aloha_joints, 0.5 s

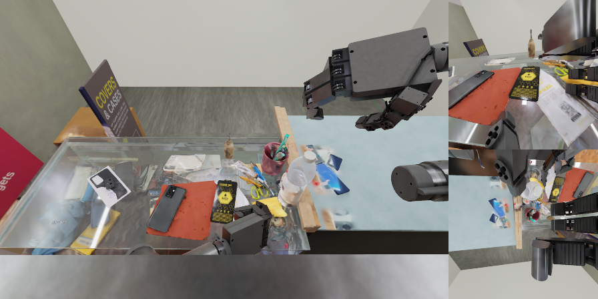R joints -39 82 -98 125 77 -97 151, 385 -253 361, 20 -16 -97, -63 -78 0, 61, tips -59 -57 143, -75 -126 141, -52 -147 140, -6 -90 64. L joints -66 -103 -46 110 -12 -41 -79, 263 -27 45, 54 49 -68, 67 -74 0, 120, tips -61 50 146, -90 184 128, -68 210 123, -11 105 32. Torso joints 274. Base. Head 0 50. Camera 58 -1 632, 64 0 -77, 0 -100 0
[-1.154, -1.793, -0.797, 1.920, -0.209, -0.708, -1.371, 0.93, -0.061, 0.050, 0.146, -0.090, 0.184, 0.128, -0.068, 0.210, 0.123, -0.011, 0.105, 0.032, -0.677, 1.433, -1.716, 2.179, 1.348, -1.689, 2.627, 0.49, -0.059, -0.057, 0.143, -0.075, -0.126, 0.141, -0.052, -0.147, 0.140, -0.006, -0.090, 0.064, 0.274, 0.000, 0.000, 0.000, 0.001, 0.870]

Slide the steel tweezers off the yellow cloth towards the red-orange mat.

[-1.081, -1.770, -0.772, 1.959, -0.182, -0.687, -1.351, 0.95, -0.060, 0.051, 0.145, -0.089, 0.183, 0.128, -0.068, 0.210, 0.123, -0.011, 0.105, 0.032, -0.677, 1.432, -1.716, 2.179, 1.348, -1.689, 2.627, 0.51, -0.059, -0.057, 0.142, -0.075, -0.126, 0.141, -0.052, -0.147, 0.140, -0.006, -0.090, 0.064, 0.274, 0.000, 0.000, 0.000, 0.000, 0.870]
